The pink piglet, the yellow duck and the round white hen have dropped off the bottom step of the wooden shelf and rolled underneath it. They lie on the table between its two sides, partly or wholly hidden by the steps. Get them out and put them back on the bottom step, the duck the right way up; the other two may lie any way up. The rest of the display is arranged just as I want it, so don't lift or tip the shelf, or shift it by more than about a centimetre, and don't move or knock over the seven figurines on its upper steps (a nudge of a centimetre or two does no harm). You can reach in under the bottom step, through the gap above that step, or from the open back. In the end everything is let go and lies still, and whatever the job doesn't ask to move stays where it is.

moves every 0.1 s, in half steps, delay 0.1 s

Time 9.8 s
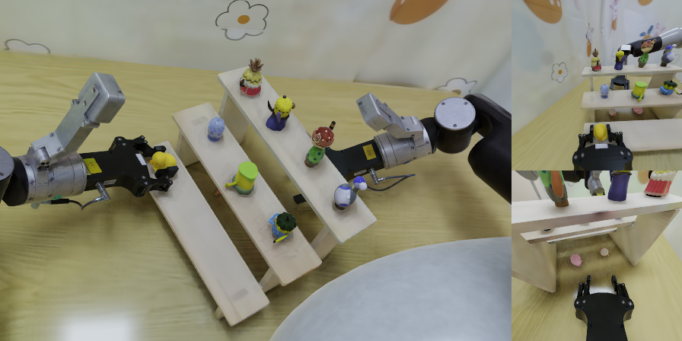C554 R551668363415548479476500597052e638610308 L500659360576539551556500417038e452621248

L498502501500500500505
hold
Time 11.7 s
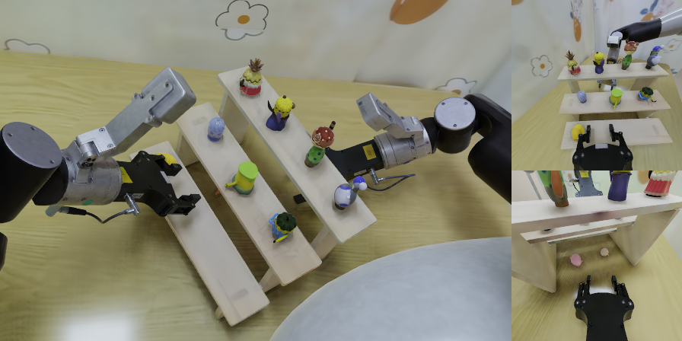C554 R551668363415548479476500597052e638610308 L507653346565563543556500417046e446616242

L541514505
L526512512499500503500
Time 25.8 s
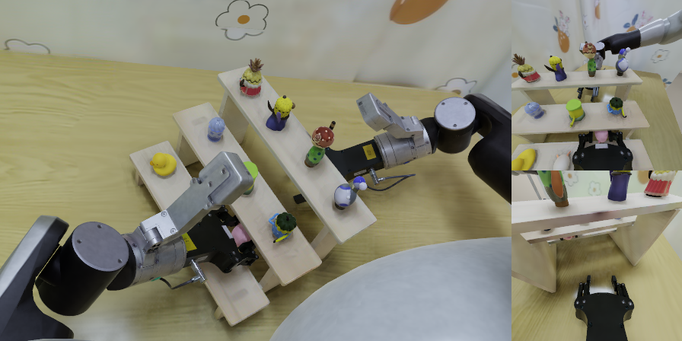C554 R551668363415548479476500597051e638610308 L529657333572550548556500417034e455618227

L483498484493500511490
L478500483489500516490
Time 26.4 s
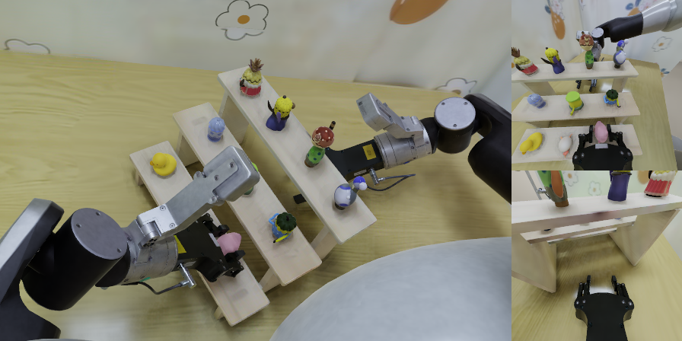C554 R551668363415548479476500597051e638610308 L524657328565563543556499417034e450615228

L490504495497500507490
L491504494497500507490
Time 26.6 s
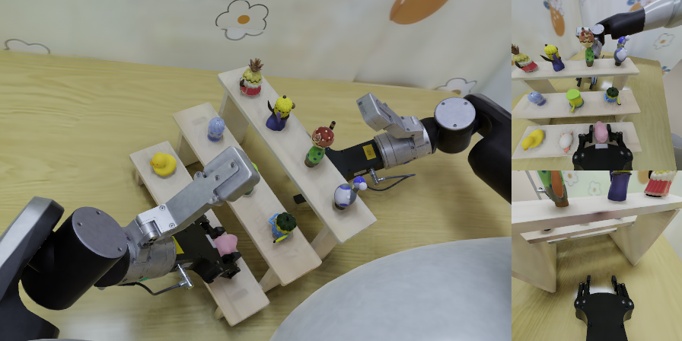C554 R551668363415548479476500597051e638610308 L523658327563565542556500417034e449614228

L495506496
L499508498
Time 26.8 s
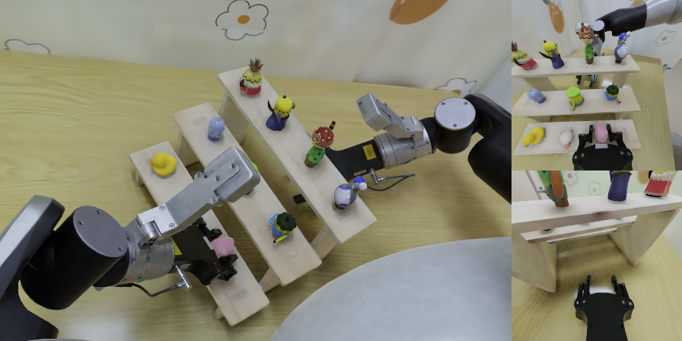C554 R551668363415548479476500597051e638610308 L522658327562566542556500417034e448614228

L497508499
L497506499
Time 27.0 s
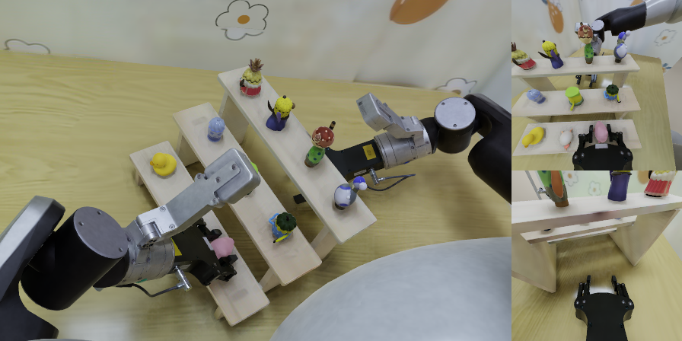C554 R551668363415548479476500597051e638610308 L522658327562566542556500417034e448614228

L499504498498500501520
L499502498498500501520
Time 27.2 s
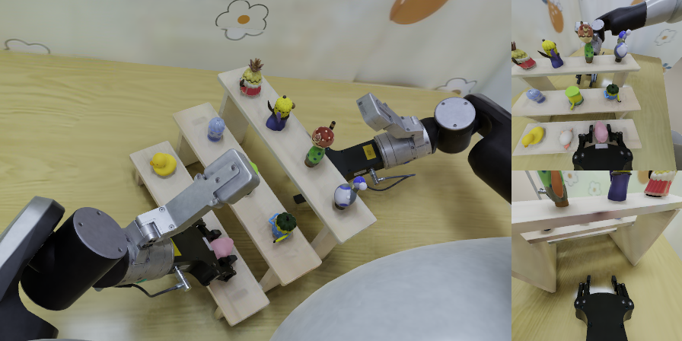C554 R551668363415548479476500597051e638610308 L522659327562567542556500417034e448614228

L500502500500500500517
hold
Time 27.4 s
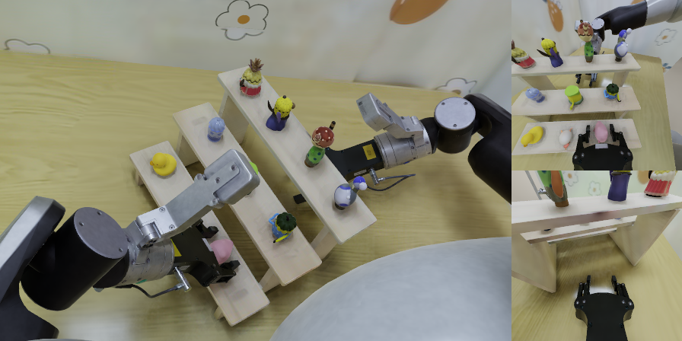C554 R551668363415548479476500597051e638610308 L522659327562567541556500417050e448614228

hold
hold
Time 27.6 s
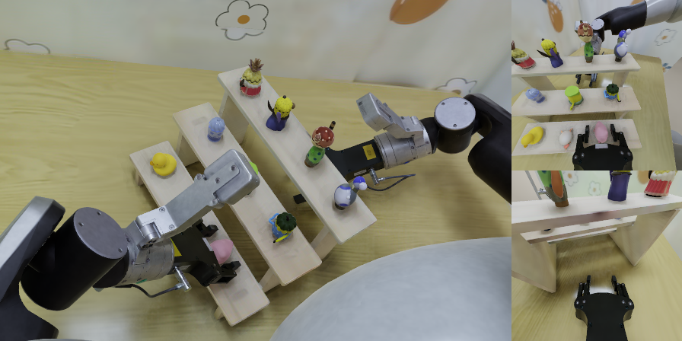C554 R551668363415548479476500597051e638610308 L522659327562567542556500417052e448614228

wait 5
R511494503 L489488493
R522486505 L479476485
R535476511 L461466475
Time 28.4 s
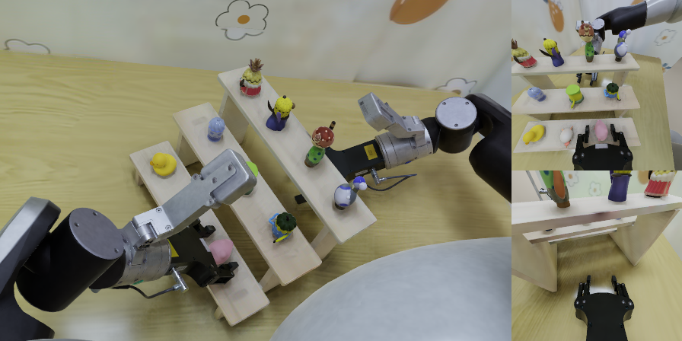C554 R552667363415548479476500597051e639609308 L520658326562567542556500417052e447613226

R540472511e530470507 L451464466
R531480509e527468509 L463476474
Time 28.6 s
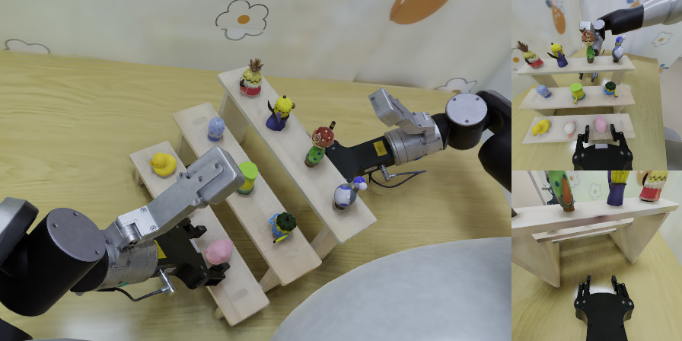C554 R555665364415548479476500597051e641608308 L516654323562566542556500417052e445609223

R529488508 L465484474
R523484507 L464484473
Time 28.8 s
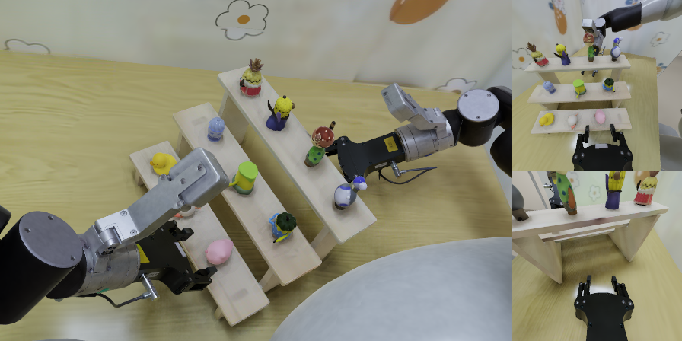C554 R558663364415548479476500597051e643605309 L512652321562567542556500417052e443605220

R523484507 L464486475
R520486506 L473488479
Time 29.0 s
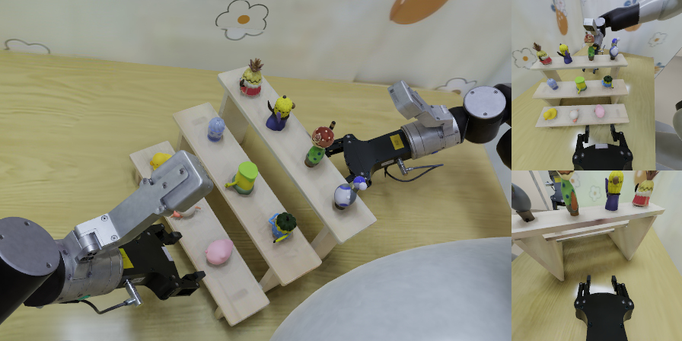C554 R560662365415548479476500597051e644604309 L508651318562567542556500417052e442602216

R515490505e513476511 L481490484
R512492504e513474513 L484492486
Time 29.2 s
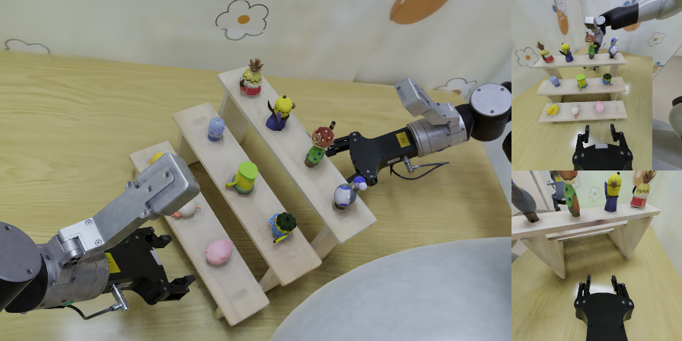C554 R562660365415548479476500597051e645603309 L506650316562567542556500417052e442599214

R514496503 L487492489
R509494504 L489492490
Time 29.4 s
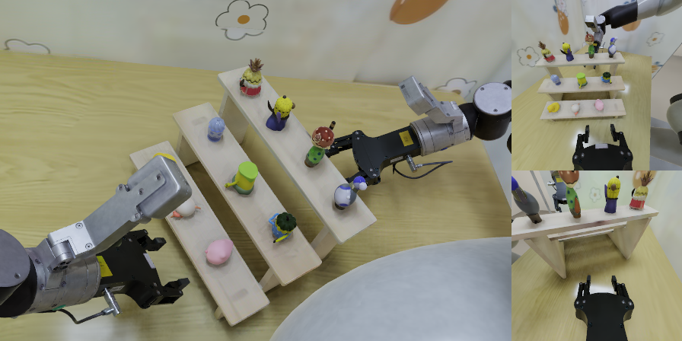C554 R563660366415548479476500597051e647600310 L504649315562567542556500417052e442597212

R508494502 L490492492
R508494502 L490492492
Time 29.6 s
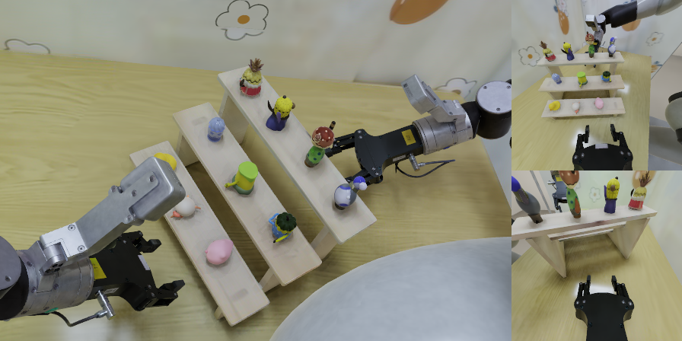C554 R564659366415548479476500597051e647600310 L503649314562567542556500417052e442596211

R509494504e508480509 L490494492
R508494505e507476512 L493494493
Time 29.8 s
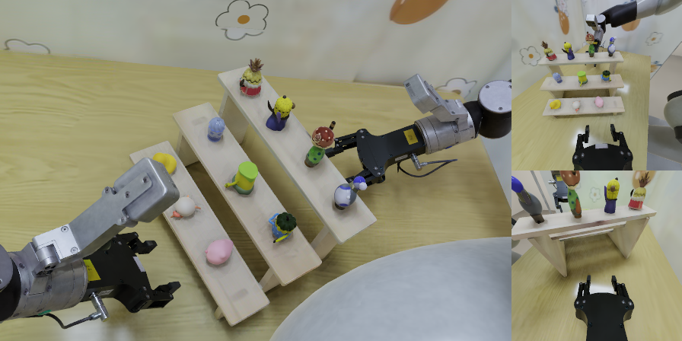C554 R564659366415548479476500597051e648599311 L501648313561567542556500417052e442595210

R509498504 L498494497
R504498502 L502494499
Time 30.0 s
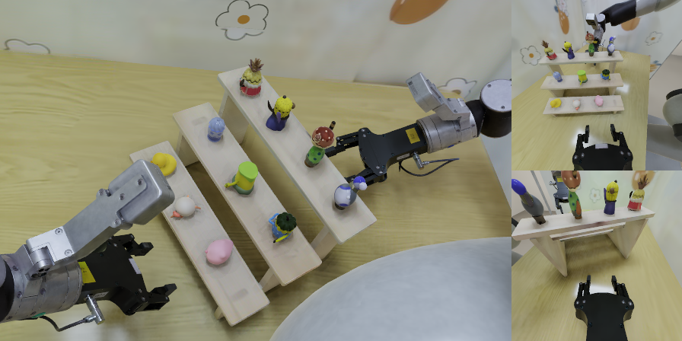C554 R565658366415548479476500597051e648597312 L500648313561567541556500417052e442595209

L503496501
L504496500
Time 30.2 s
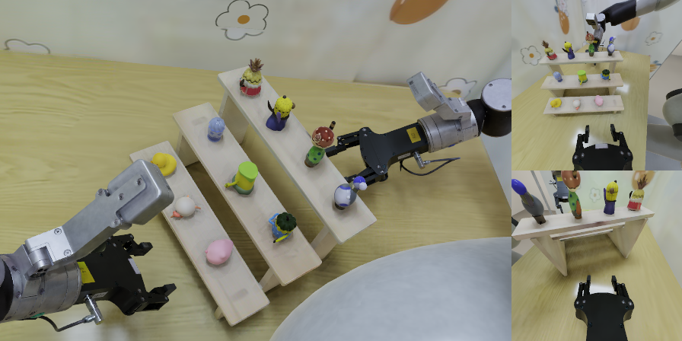C554 R565658366415548479476500597051e648596312 L500648313561567541556500417052e442595209

L503496501
L503496501
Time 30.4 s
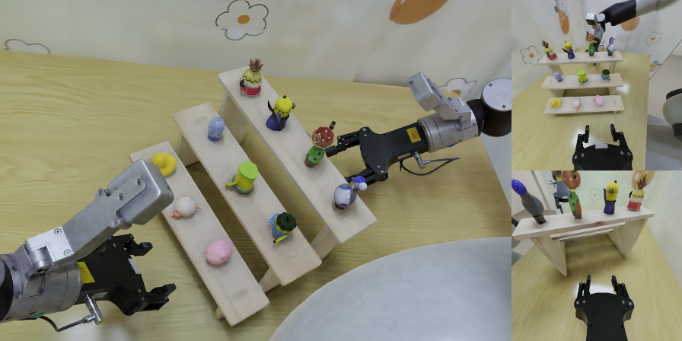C554 R565658366415548479476500597051e648596312 L500648313561567541556500417052e442595209

L503498501
hold
